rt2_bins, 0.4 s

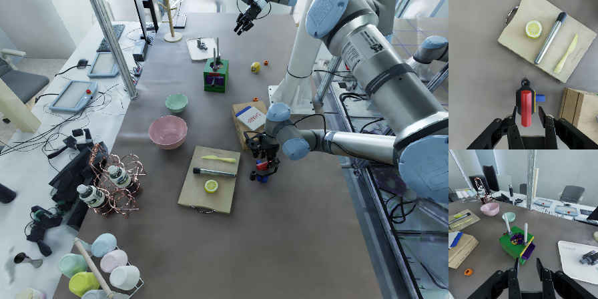R 340 -287 291, 63 33 -71, 46 -89 -1, 42. L 216 553 142, -2 -1 -100, 39 -92 0, 52. Camera 397 1114 1000, 1 -59 -81, -100 -2 1

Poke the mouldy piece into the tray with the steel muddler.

0 128 128 128 128 128 128 132 173 129 128 142 145 103 133
